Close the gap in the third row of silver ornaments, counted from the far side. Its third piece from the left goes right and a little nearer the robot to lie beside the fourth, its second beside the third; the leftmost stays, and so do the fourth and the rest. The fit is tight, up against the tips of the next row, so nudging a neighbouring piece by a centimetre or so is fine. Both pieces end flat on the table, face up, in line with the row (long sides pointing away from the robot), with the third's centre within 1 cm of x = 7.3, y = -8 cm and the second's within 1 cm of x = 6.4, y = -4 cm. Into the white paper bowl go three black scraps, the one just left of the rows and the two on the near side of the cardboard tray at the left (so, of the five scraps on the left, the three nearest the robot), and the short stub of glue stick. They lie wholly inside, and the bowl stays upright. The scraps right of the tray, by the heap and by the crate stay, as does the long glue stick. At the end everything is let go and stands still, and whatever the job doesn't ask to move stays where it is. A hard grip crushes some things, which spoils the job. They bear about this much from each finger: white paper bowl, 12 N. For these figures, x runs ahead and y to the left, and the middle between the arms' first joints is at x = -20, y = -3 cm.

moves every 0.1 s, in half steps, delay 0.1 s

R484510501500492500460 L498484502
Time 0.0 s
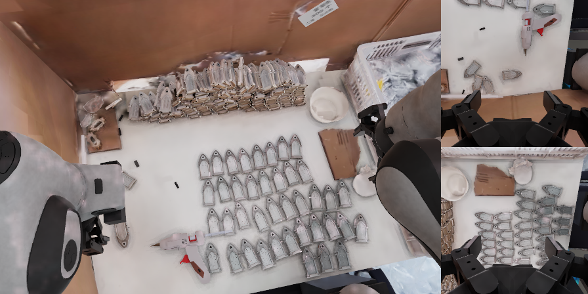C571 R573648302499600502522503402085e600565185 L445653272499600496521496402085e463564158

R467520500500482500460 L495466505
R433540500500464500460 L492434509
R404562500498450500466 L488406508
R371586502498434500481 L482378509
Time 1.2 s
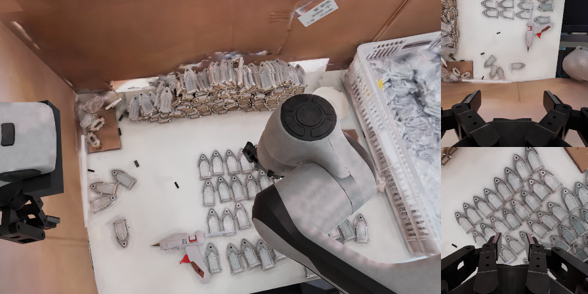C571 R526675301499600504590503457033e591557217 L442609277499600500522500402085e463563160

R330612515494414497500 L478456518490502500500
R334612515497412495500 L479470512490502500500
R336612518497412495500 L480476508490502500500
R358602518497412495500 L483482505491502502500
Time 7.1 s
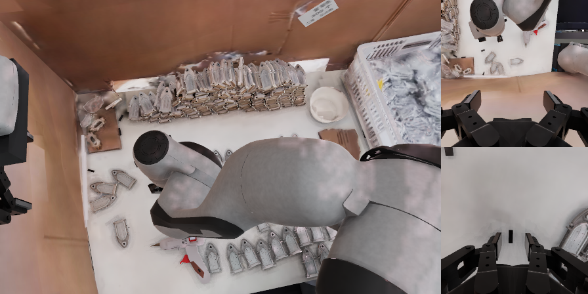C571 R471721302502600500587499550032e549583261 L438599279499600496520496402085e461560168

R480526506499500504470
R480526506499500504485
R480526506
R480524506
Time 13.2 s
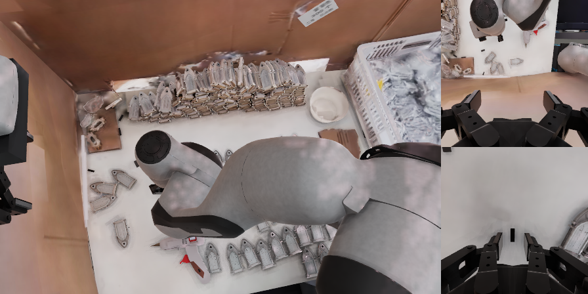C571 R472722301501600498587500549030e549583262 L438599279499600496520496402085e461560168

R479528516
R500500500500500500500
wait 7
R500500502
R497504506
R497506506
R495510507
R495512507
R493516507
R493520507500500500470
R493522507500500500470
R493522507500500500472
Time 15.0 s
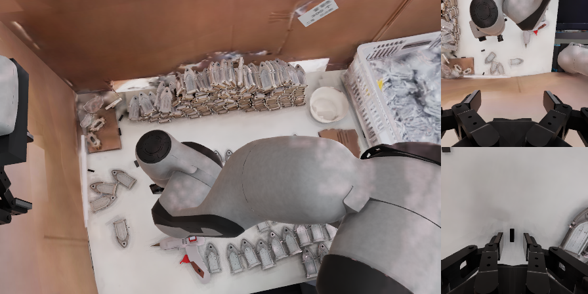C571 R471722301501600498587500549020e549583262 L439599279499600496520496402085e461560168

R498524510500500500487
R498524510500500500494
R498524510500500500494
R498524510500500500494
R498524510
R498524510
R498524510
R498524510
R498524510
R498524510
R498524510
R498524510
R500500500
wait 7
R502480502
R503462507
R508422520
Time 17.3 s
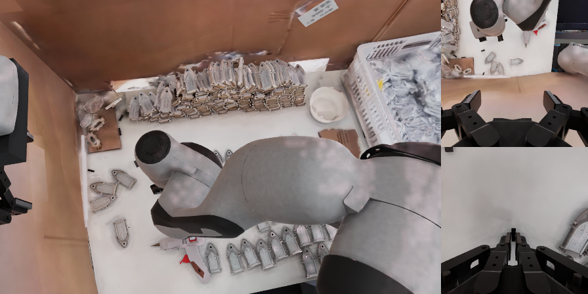C571 R471721301501600498587500549006e550582261 L439599279499600496520496402085e461560168

R512386533
R528380577
R541388616
R567422643
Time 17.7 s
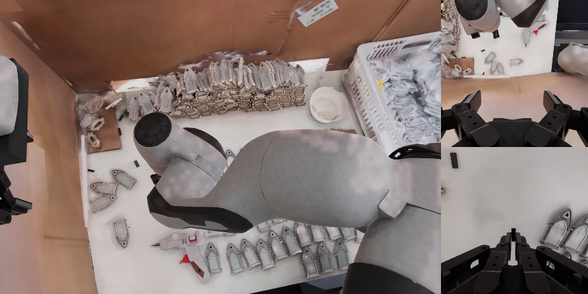C571 R474709308501600498587500549006e555578260 L439599279499600496520496402085e461560168

R583456654
R590484627500522500494
R588498592502542500494
R591502558504562501494
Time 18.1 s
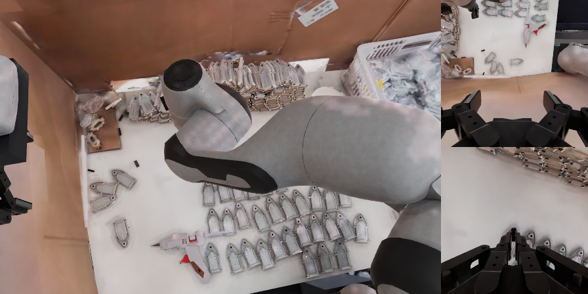C571 R489700329501600499589500545006e562575262 L439599279499600496520496402085e461560168

R595500534506576501494
R612496523508584501494
R627490520510588502494
R639486520510590500494
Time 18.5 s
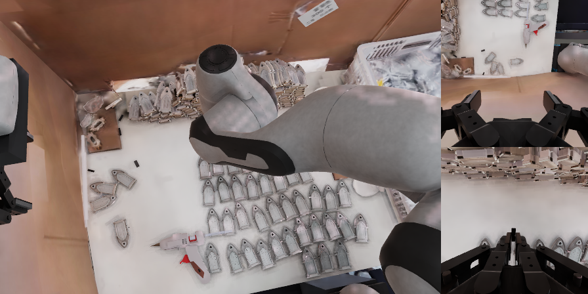C571 R504702337502600498599498512006e566574263 L439599279499600496520496402085e461560168

R645484521510592500494
R642484523512592502494
R638486522512592502494
R636488524512592502494
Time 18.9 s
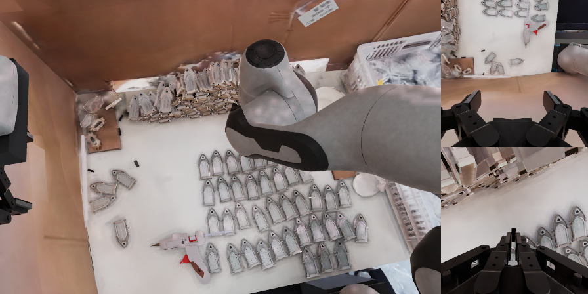C571 R527702341504600500595497468006e572570259 L439599279499600496520496402085e461560168

R634488523512592502494
R625488526512592502494
R619488527512592502494
R605488526512592502494
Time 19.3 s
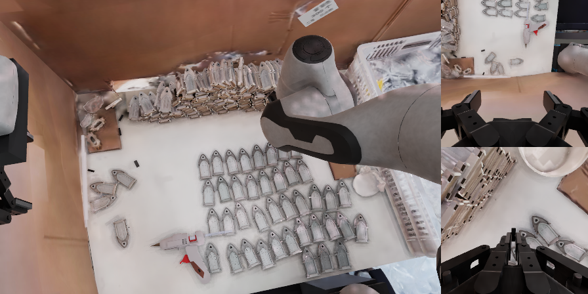C571 R549702345505600502571498430006e578567258 L439599279499600496520496402085e461560168

R592488528512590502494
R582490530512580502494
R577490533512570502494
R582492550510548502494
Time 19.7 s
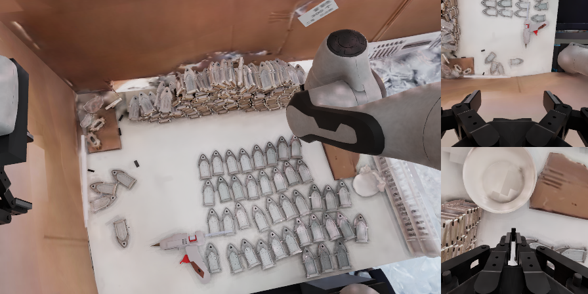C571 R565701349507600502536500407006e581567258 L439599279499600496520496402085e461560168

R591494566508528501494
R579508588506516501494
R563524606506508501494
R536554590
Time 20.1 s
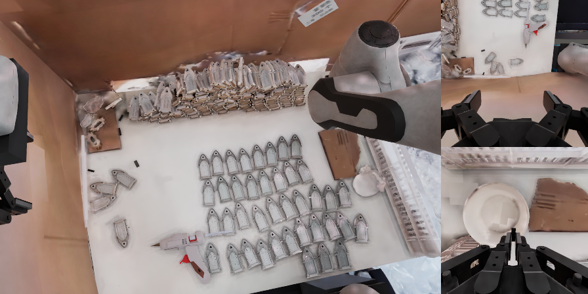C571 R579700355506600504521502402006e584567260 L439599279499600496520496402085e461560168

R515582570
R499588547
R492582531
R489560526
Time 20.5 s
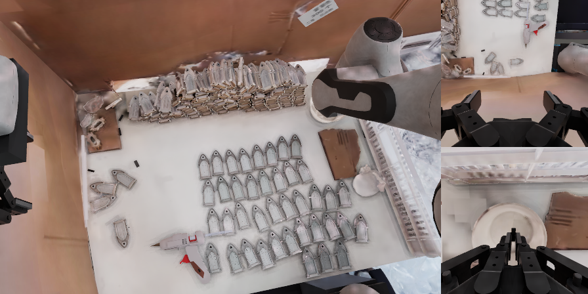C571 R584708361507600503520502402006e583573268 L439599279499600496520496402085e461560168

R491540525
R493524525
R493516527
R495510528506500501514
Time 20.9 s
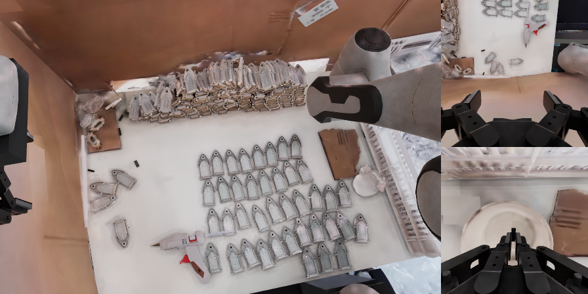C571 R583715361507600503520501402006e582576272 L439599279499600496520496402085e461560168

R493510527506498501512
R493508525504498501512
R493508525
R493508525
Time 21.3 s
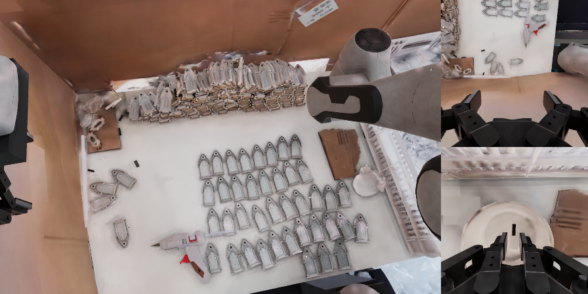C571 R583715361507600503520501402018e582576272 L439599279499600496520496402085e461560168

R493508525
R494510523
R497508518
R498506510
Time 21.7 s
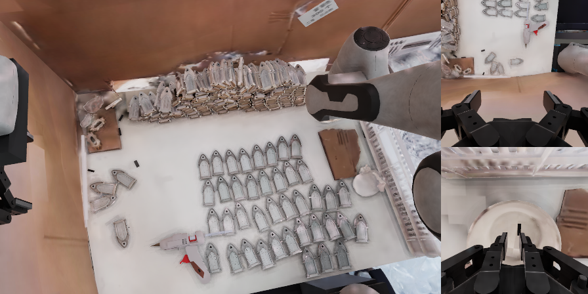C571 R583715364507600504521502402018e582577273 L439599279499600496520496402085e461560168

hold
hold
R501496496
R501494496
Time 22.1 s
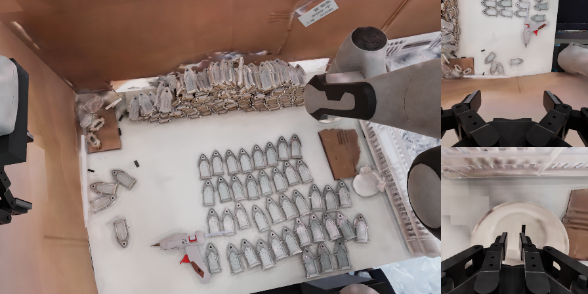C571 R583717365507600504521503402018e581578275 L439599279499600496520496402085e461560168

R501494496
R501494496
R501494496
R499494496
R499494496
R499494496
R499494496
R499496496
R499496496
R499498494
R501500494
R501500494
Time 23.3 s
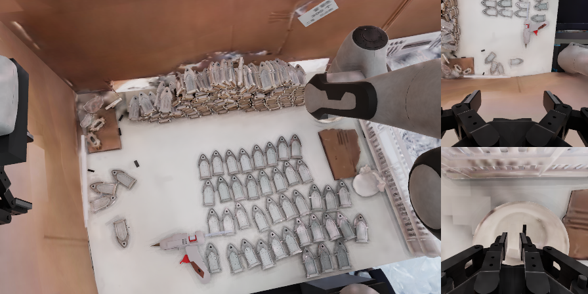C571 R583716365507600505521503402018e581578274 L439599279499600496520496402085e461560168

R501500494
hold
hold
hold
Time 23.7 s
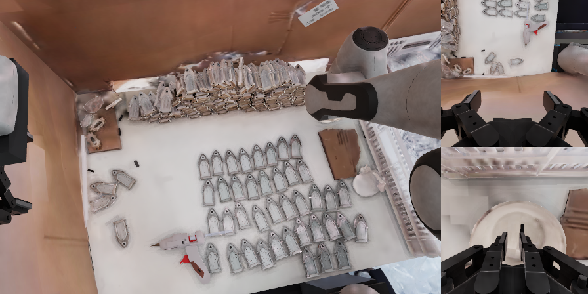C571 R583716364507600504521503402018e582577274 L439599279499600496520496402085e461560168

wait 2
R500482498
R501462496
R495424481
R490392466
R450402430
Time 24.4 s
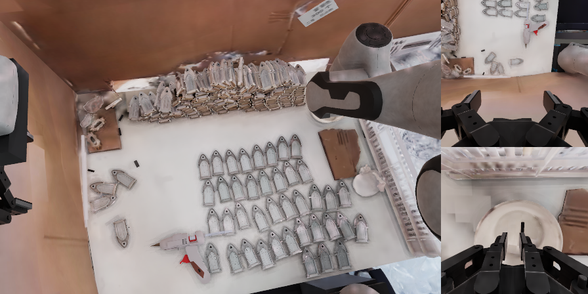C571 R582711364506600505520504402018e582575271 L439599279499600496520496402085e461560168

R414422396
R388460395499482494518
R377488406499466494518
R365504428497446493517
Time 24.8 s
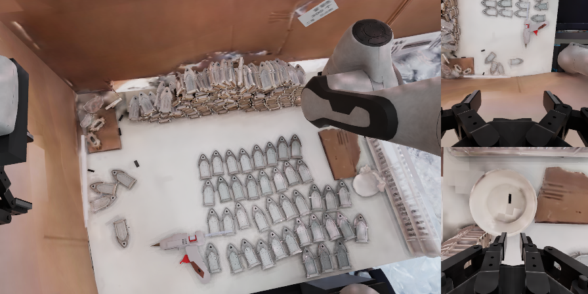C571 R569699353504600505526503404026e582567259 L439599279499600496520496402085e461560168

R359508451499434494500
R348510465501426494500
R337510469501422494500
R330510472501420494500
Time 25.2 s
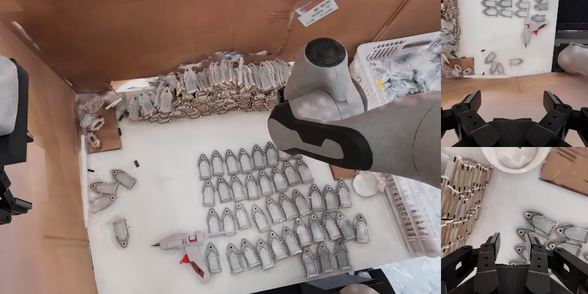C571 R546700342502600503555502417036e578565254 L439599279499600496520496402085e461560168

R323512479501420494500
R322518483499420494500
R319524486499422494500
R319528488497422493500
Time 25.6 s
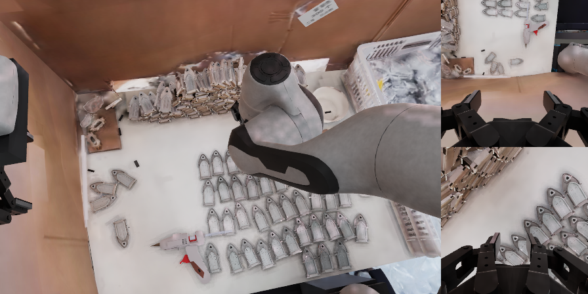C571 R519698334500600504584503446036e573566253 L439599279499600496520496402085e461560168

R317532490498422491500
R315532489498422491500
R313532489499422494500
R309534488499422494500
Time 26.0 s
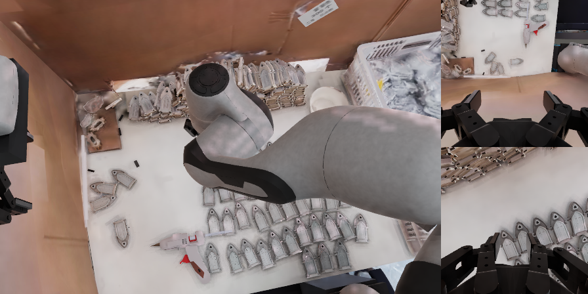C571 R492699327499600503599502483036e564571257 L439599280499600496520496402085e461560168

R308534490499422494500
R328536496499420494500
R345540501499416494500
R362552507499430494500
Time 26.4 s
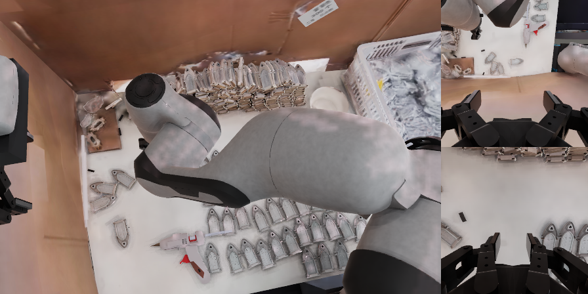C571 R466699320498600500597502525036e554580262 L439599280499600496520496402085e461560168

R370564508501446494500
R388578511503468494500
R400590510503484494500
R426590513503494494500
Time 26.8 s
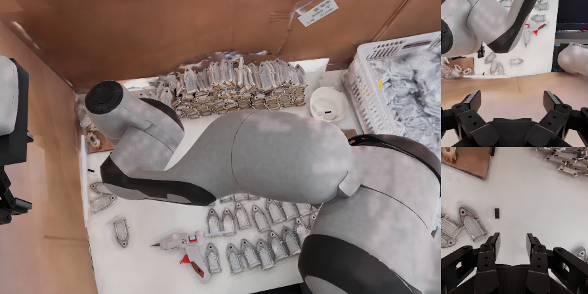C571 R448704317498600498587503550036e545591267 L439599280499600496520496402085e461560168

R448584519505498495500
R469568525505500495500
R480554529507500495500
R487542528507502495500
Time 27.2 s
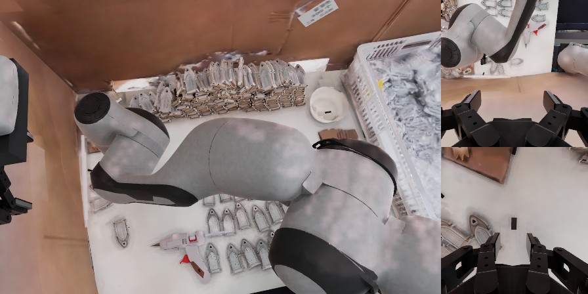C571 R441714316498600496585504552036e539600269 L439599280499600496520496402085e461560168

R489536524509500494500
R492530523509500494500
R492528521509500494500
R494526519507500493500
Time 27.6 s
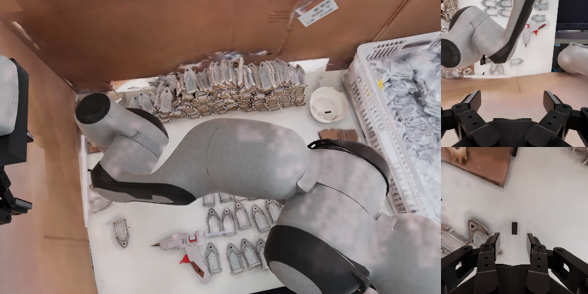C571 R440715316498600496585504552036e538602270 L439599280499600496520496402085e461560168

R496526522507502493500
R496526522507502493500
R496526522507502493500
R495524517507502495500
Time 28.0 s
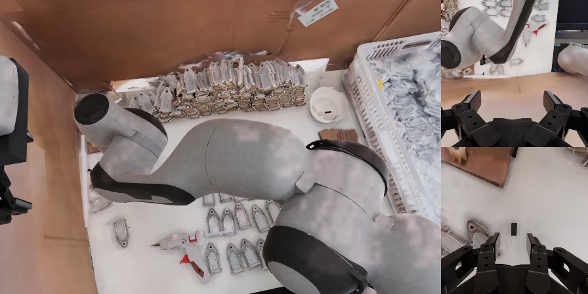C571 R440716317499600497585502553036e538603269 L439599280499600496520496402085e461560168

R492516513504504499500
R493506507
R495496503
R500490502
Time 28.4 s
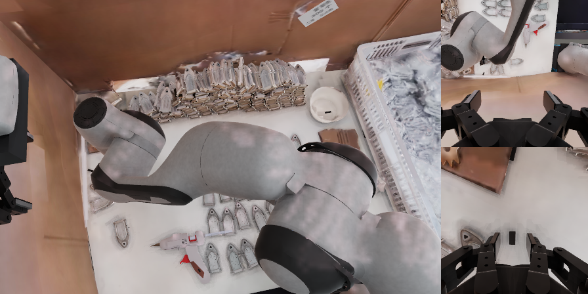C571 R439720319500600499585500552036e536607270 L439599280499600496520496402085e461560168

R502490500
R505492497
R507496495
R507496495
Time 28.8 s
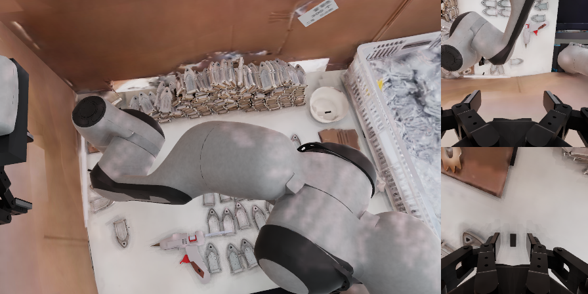C571 R439719319500600500586500551036e536607270 L439599280499600496520496402085e461560168

R507496495
R507496495
R507496495
R507496495
R507496495
R505496497
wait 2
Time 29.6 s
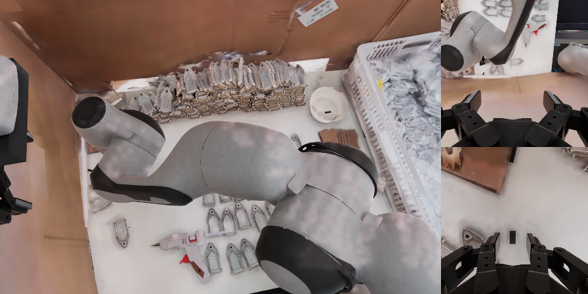C571 R439719319500600500586500552036e536606270 L439599280499600496520496402085e461560168

hold
hold
hold
R496502501
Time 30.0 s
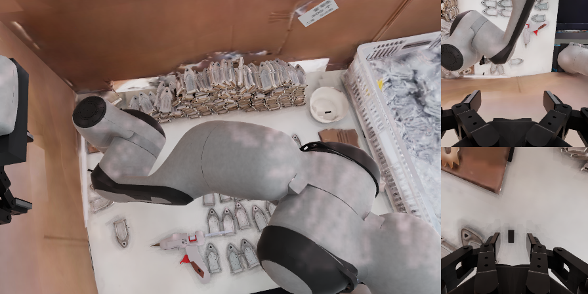C571 R440718319500600500586500551036e536606270 L439599280499600496520496402085e461560168

R496502499
R496502499
R488506500
R484510501
R478516500
R473522501
R475528503
R477534506
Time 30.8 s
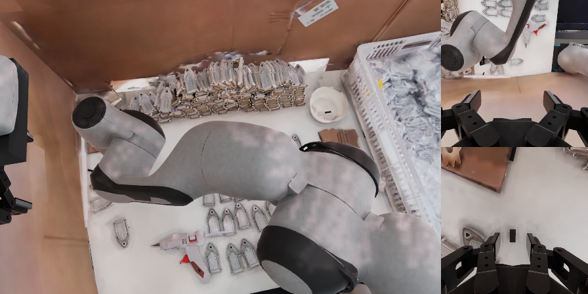C571 R439719318500600499586500552036e536606270 L439599280499600496520496402085e461560168

R478536506
R480534508
R480530508
R478524510
